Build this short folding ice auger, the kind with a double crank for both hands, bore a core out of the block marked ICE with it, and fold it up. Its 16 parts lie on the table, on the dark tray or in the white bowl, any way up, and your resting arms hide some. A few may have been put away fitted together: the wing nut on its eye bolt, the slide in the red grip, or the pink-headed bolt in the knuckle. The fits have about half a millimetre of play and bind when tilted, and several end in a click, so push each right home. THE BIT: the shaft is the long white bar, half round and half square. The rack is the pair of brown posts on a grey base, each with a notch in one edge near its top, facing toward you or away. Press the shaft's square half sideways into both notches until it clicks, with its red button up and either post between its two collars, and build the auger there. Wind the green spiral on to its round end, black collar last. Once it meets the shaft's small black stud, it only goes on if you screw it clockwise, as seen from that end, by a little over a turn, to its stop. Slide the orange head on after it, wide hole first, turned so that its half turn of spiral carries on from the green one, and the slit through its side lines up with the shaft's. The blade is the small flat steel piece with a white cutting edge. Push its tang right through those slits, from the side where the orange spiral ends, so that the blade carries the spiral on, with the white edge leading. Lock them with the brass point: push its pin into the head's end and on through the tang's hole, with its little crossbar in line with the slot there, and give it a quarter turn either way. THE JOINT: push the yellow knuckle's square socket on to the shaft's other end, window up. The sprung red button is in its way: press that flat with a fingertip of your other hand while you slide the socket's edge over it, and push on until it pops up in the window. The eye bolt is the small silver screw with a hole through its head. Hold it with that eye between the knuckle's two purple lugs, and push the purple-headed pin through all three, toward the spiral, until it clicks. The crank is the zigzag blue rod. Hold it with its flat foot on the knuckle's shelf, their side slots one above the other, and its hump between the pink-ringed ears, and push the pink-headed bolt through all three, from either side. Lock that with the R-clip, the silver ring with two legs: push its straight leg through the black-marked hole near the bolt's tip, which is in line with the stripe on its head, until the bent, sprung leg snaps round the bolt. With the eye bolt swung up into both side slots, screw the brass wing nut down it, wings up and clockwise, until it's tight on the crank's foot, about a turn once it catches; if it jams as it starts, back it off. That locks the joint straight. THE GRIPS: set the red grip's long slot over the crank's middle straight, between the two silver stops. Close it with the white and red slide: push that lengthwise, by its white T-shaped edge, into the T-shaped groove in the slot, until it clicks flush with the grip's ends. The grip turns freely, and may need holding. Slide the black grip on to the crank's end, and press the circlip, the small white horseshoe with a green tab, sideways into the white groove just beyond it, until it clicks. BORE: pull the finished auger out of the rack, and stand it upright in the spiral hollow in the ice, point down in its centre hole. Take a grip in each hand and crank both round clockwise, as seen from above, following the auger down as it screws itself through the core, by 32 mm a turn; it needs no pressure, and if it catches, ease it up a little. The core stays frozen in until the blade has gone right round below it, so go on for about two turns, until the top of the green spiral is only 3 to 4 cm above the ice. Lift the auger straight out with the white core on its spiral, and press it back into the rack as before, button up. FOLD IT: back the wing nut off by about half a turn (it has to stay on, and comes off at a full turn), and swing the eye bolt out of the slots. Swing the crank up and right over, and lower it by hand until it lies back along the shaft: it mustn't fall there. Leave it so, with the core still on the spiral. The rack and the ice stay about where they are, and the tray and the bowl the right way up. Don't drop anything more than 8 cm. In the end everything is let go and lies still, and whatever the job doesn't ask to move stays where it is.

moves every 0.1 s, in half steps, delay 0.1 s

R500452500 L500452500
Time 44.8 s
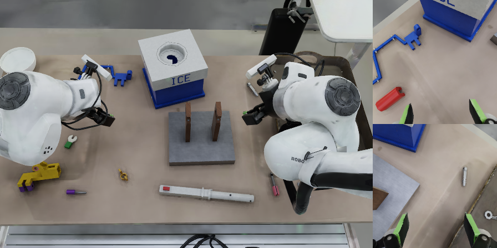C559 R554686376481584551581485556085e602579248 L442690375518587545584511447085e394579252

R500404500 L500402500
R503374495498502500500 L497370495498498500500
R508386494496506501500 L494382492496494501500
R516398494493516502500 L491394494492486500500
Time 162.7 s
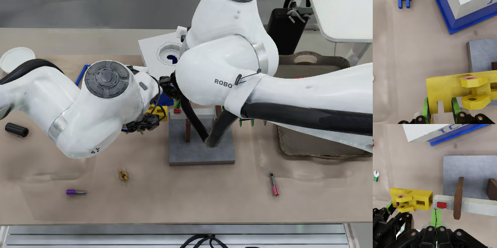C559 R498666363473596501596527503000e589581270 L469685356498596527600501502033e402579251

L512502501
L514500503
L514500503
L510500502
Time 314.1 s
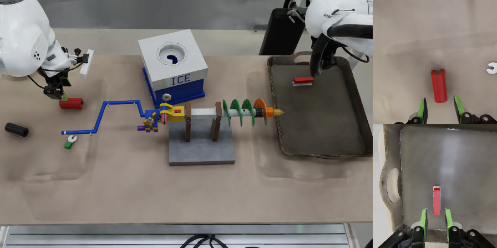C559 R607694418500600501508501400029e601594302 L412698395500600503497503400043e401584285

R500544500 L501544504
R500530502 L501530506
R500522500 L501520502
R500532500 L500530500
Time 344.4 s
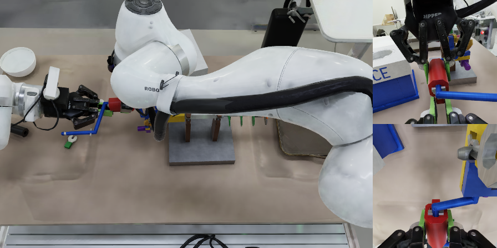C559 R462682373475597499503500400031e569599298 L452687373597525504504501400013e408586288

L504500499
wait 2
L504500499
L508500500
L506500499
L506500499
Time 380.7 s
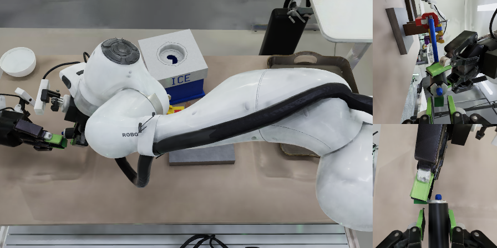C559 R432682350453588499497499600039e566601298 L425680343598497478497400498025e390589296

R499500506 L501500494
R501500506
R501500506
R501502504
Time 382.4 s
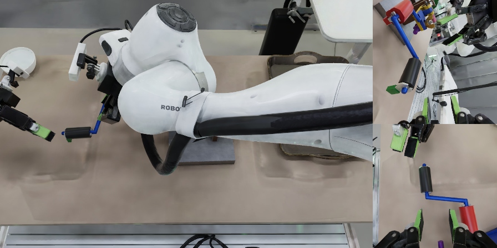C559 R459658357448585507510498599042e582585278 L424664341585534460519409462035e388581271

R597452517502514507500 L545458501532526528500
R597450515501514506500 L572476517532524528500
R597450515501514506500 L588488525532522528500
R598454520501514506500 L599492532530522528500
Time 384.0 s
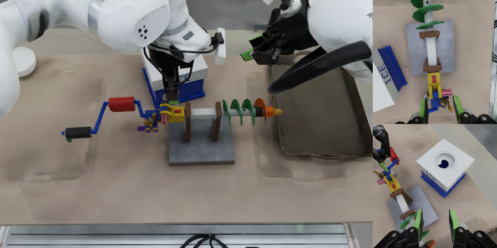C559 R546636384441573535550499587042e598580244 L497657363504600498505497400041e413583276

R598496536501512504500 L521580507509504506500
R598496538501510504500 L510552502
R600494538501510506500 L503514503
R556496522501506504500 L496488501
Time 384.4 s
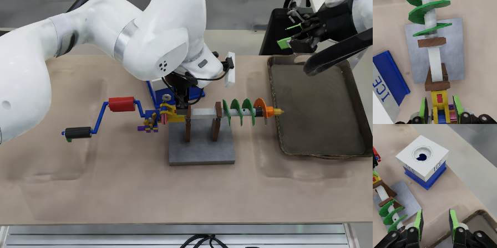C559 R568635393442570541558500581042e600579246 L500667364502600502503502400041e416584278

R511498505 L496496499
R486500497 L500506500
hold
R505502497
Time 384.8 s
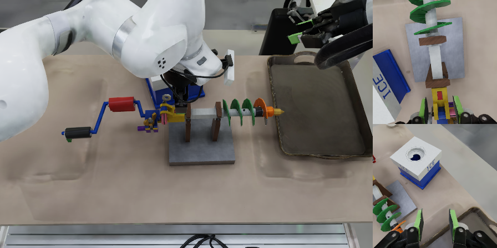C559 R569635393442570542559500581042e600579247 L500667364502600501503501400041e416584278

hold
hold
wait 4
L498522500500500508500
L498538500501500515500
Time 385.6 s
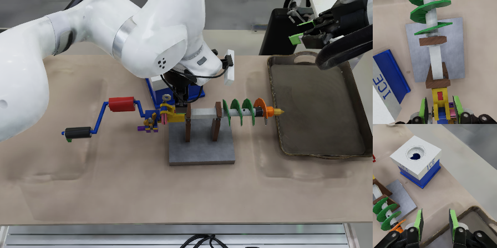C559 R569635393442570542558500581042e600579247 L499668364500600501503501400041e416585278

L501536502501500513500
L501524502502500507500
L495518503
L496516499
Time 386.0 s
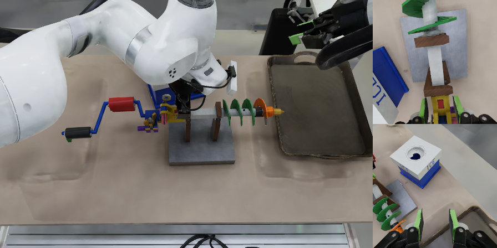C559 R569635393442570542558500581042e600579247 L499674364493600502503502400041e419586281

L500516500
L500514502
L500516502
L500518502
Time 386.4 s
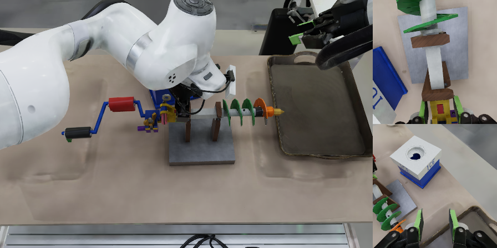C559 R569635393442570542558500581042e600579247 L499677364493600502503502400041e419586281

L498516501
L498516501
L500512502
L500506502
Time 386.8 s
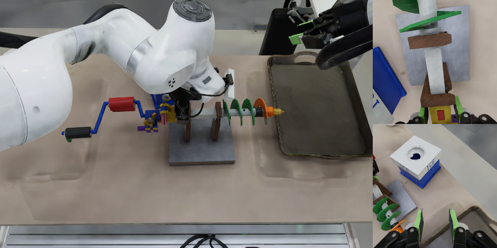C559 R569635393442570542558500581042e600579247 L499680364494600502503502400041e419587281

hold
hold
hold
L500500502500500500460
L500500500500500500460
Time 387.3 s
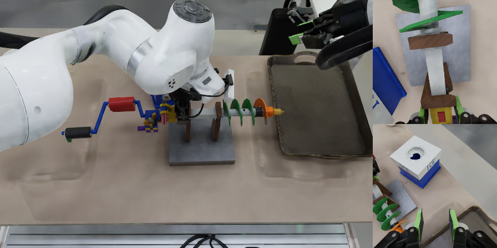C559 R569635393442570542558500581042e600579247 L499680364493600502503502400039e420587281

L500500500500500500462
L500500500500500500469
L500500500500500500469
L500500500500500500469
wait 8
L501500494
L501500488
L500500482
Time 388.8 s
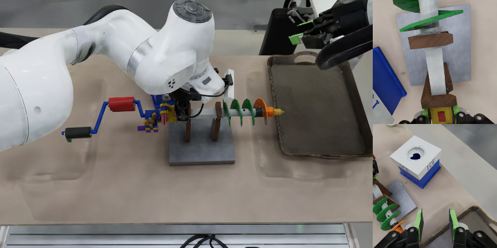C559 R569635393442570542558500581042e600579247 L499680364494600502503503400031e419586281

L502500476
L502500466
L503500464
L501500469
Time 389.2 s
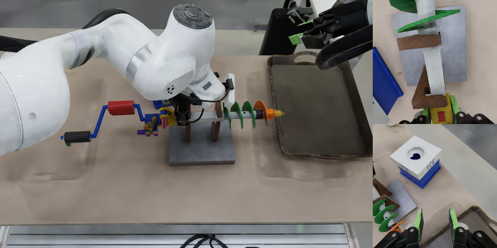C559 R569635393442570542558500581042e600579247 L499680359493600502503503400031e418585279

L501500478
L501500480
L502500476
L501498480
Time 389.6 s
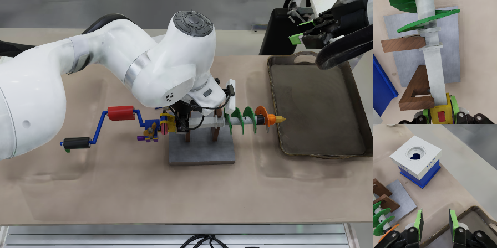C559 R569635393442570542558500581042e600579247 L499681355493600502502502400031e417584277

L501492488
L499490487
L500494490
L502494499
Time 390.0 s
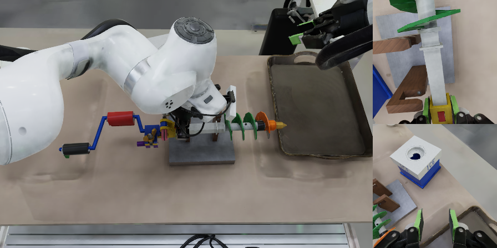C559 R569635393442570542558500581042e600579247 L499681353493600502502502400031e416584276

L501494502
L500492502
L500492502
L500492502
L500494500
hold
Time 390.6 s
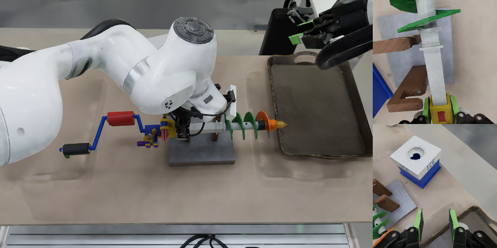C559 R569635393442570542558500581042e600579247 L499681353493600502503502400031e416584275

hold
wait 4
L500468500
L500436500
L500416500
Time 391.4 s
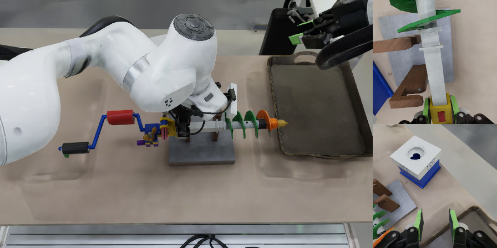C559 R569635393442570542558500581042e600579247 L499674353494600502503502400031e415583275

L498424500
L502442509501488494490
L502446517505476489490
L497456530507460479490
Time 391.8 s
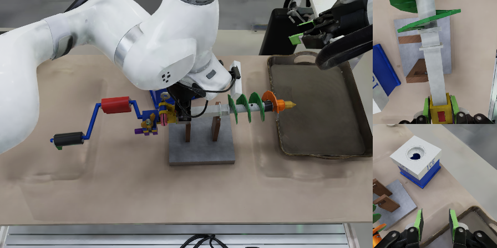C559 R569635393442570542558500581042e600579247 L499661354496600503509503400031e413582272

L497464536507448473490
L498470541506446468490
L499468537503446470490
L501462537500446467490
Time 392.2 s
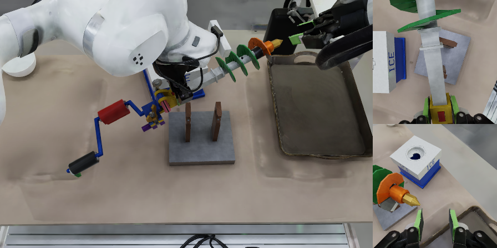C559 R569635393442570542558500581042e600579247 L499652362514599509546501411031e407581269

L499462539498446467490
L498462541494448466490
L501462537492448465490
L501460537490450463490
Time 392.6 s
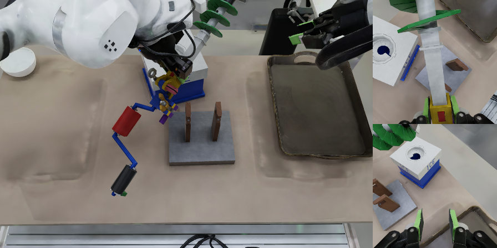C559 R569635393442570542558500581042e600579247 L498643370533593515576483437031e403579266

L499460539488450464490
L499458539483452461490
L500456541481454460490
L500458541479456460490
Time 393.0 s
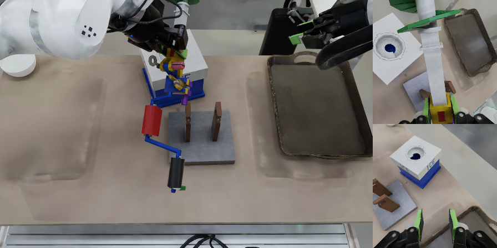C559 R569635393442570542558500581042e600579247 L498633379554582521584451476031e400579264

L499460539478456462490
L501458539475458459490
L499458539473460459490
R462526497 L498460541471464458490
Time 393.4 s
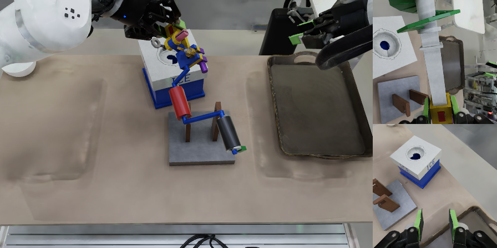C559 R569635393442570542558500581042e600579247 L498625386567570526570429509031e399579265

R425550494 L500460543469466458490
R404566497 L502464544465468457490
R412560497 L499464545465468457490
R418554497 L500466543463472456490
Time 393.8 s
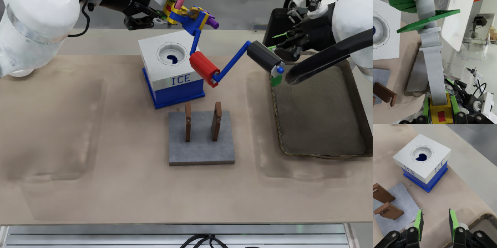C559 R552646392442570541558500581042e599579250 L497616396581551529534419547031e400580268

R415556496 L500468543463474456490
R415558496 L498472543461478456490
R417558496 L497472545459480455490
R453532499 L498474543458484453490
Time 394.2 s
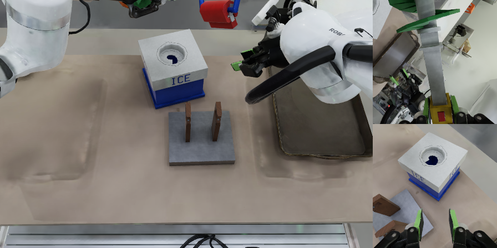C559 R534659390442570541558500581042e597579255 L497609404589532532499432573031e401580272

R489508503 L497478545457486455490
R510492502 L498484543457490455490
L498486543457492455490
L496490544455496454490
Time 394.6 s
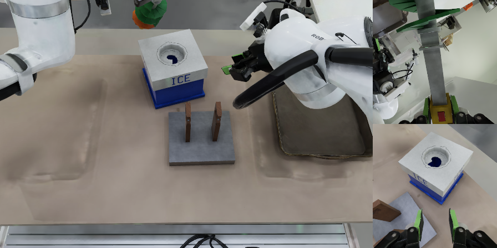C559 R532659390442570542558500581042e596579257 L496605411594513532476459588031e404582277

L496494544455498454490
L496506534467500465490
L498520526477500476490
L499514512488500489490
